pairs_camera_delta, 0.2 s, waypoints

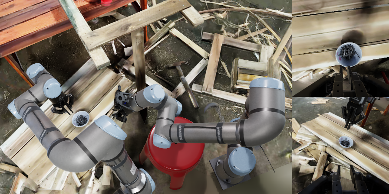R -148 74 1351, -61 29 74, 4 -92 39, 26. L -393 77 1454, 30 63 72, 71 -65 27, 15. Camera 1606, 0 -42 -91

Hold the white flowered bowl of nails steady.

R: position x=-104 y=+14 z=+43 rotation rx=+2.4 ry=-7.4 rz=-8.4 grip=+1 | L: position x=+10 y=+17 z=+36 rotation rx=-4.3 ry=+1.1 rz=-2.2 grip=-1
